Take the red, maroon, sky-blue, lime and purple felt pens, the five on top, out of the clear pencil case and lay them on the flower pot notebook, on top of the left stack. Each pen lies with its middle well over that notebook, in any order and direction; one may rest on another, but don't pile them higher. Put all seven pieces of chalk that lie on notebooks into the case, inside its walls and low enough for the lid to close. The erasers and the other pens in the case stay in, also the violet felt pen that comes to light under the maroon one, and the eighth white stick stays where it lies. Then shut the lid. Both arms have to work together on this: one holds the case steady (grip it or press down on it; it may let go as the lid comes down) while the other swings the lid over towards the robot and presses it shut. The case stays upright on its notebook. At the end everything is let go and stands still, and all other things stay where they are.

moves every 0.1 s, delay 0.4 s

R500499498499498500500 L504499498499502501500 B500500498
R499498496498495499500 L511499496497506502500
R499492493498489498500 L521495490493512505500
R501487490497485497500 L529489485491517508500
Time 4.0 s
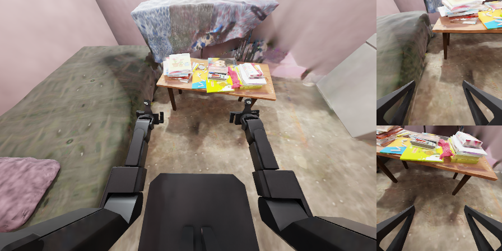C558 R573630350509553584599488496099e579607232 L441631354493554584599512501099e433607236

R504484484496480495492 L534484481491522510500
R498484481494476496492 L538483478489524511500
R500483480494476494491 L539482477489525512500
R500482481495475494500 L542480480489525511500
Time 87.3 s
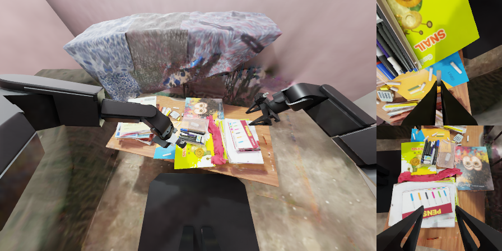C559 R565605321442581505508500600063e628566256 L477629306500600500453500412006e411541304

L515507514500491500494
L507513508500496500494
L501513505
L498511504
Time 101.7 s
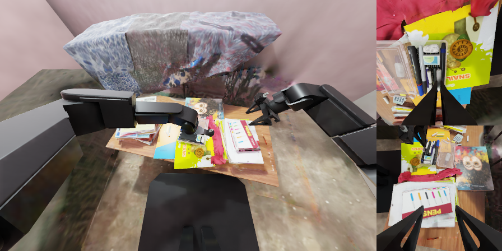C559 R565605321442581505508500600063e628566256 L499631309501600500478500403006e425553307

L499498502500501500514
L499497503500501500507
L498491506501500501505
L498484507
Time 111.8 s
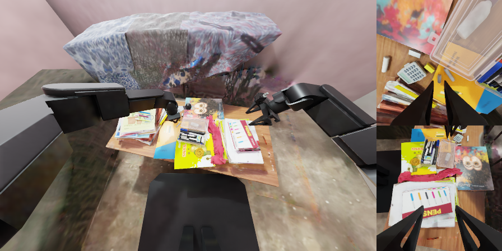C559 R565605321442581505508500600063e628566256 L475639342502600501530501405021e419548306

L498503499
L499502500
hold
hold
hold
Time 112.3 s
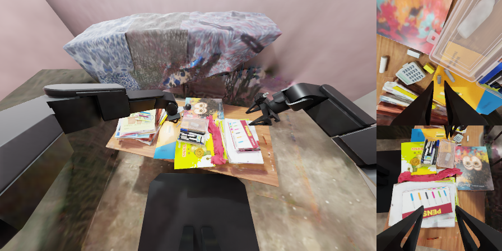C559 R565605321442581505508500600063e628566256 L475640342502600501530500405021e419548306

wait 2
L500503499
L500505499
L500506499
L500505500
L500503501
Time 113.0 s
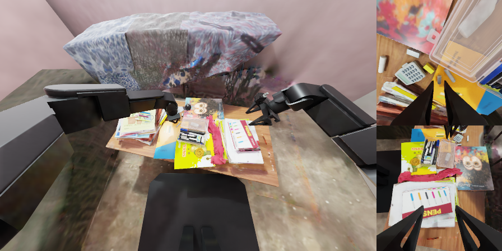C559 R565605321442581505508500600063e628566256 L475640342502600501531500405021e420548306

L500502501
L499501501500500501478
L500501500500500501478
L500500500500500500491
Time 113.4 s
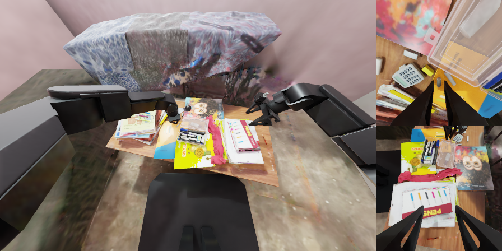C559 R565605321442581505508500600063e628566256 L475642342502600501531500405021e420549306

L500500499500501500493
L500500499500500500493
L500500500500500500493
hold
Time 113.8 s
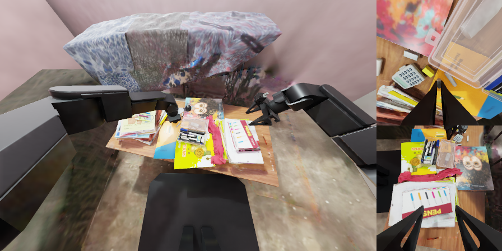C559 R565605321442581505508500600063e628566256 L475642342501600501531500405007e421550306

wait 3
L499497501
L499493503
L499488505
L498483507
L500471507
L502459508
L517462495502507498493
L526471484502512497493
L544482467501519497493
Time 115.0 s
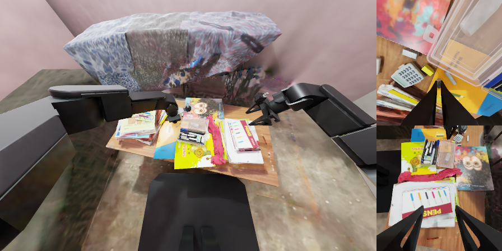C559 R565605321442581505508500600063e628566256 L474641342499600499530500405007e421549306

L553487458501523498493
L557491454500524498493e524511507
L559492453500524497493e529513507
L547496460499519497493
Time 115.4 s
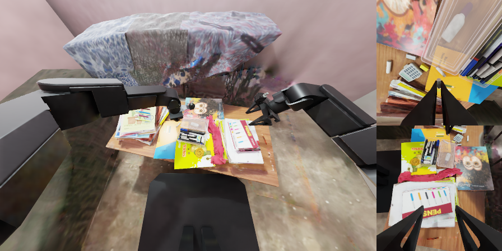C559 R565605321442581505508500600063e628566256 L481631336500600500518500402007e421545308

L538496467500516498493
L523504481500510499493
L513512486499506499493
L504515494
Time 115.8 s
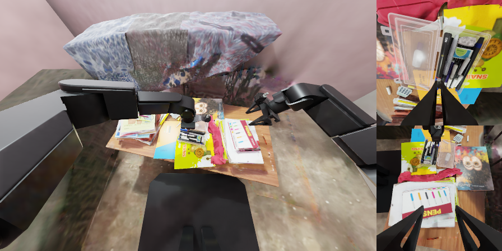C559 R565605321442581505508500600063e628566256 L498630322500600500492500400007e428548310

L501512498
L499506503
L499502502
L501499503500499499514
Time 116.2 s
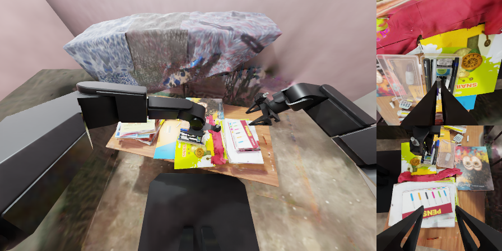C559 R565605321442581505508500600063e628566256 L507633313501600500478500402007e435551310

L501497505500499499506
L499490506
L499483508
L491482513501490498509
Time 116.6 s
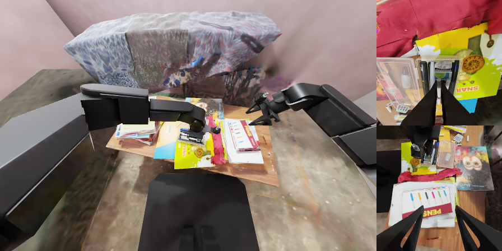C559 R565605321442581505508500600063e628566256 L507634314501600500479500402008e436552310

L484482521503481495509
L468485527504468492506
L455491530503457491500
L451496526501455489500
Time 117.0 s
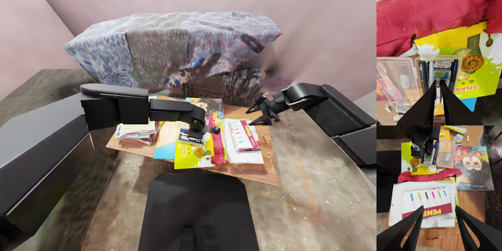C559 R565605321442581505508500600063e628566256 L506634314500600499481499402014e434552310

L454497523501456489500
L462495521502461490500
L470495519502467491500
L482502510501481494500
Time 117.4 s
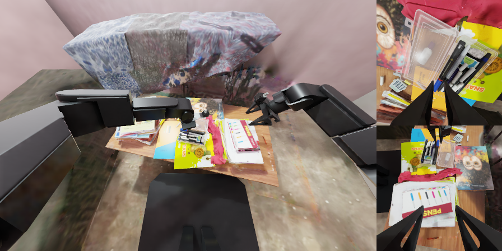C559 R565605321442581505508500600063e628566256 L494630327507599508530505405021e421553305

L489508506501492497500
L492510504500496499500
L493509505
L495508506
